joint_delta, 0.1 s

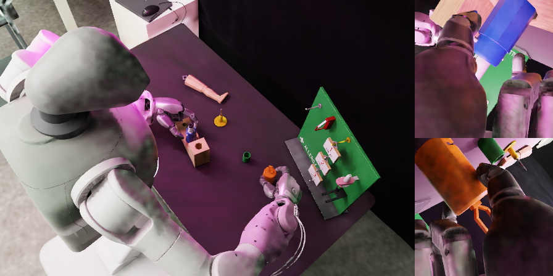R joints 37 -63 28 75 -79 -8 20, 470 -289 61, 16 69 -70, -98 22 -1, 42, tips -52 -71 200, -49 -125 200, -26 -78 97, -6 -81 91, 13 -87 80. L joints 43 -53 5 109 -95 -28 -18, 356 31 82, 6 -70 -71, 100 9 0, 55, tips -56 66 195, -56 133 196, -28 80 95, -8 83 91, 11 89 81. Camera -20 -527 1156, 33 39 -86, 77 -64 0

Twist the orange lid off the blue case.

R499505498493498497504458i500500500 L505480505522507507498502t500500500i500500500
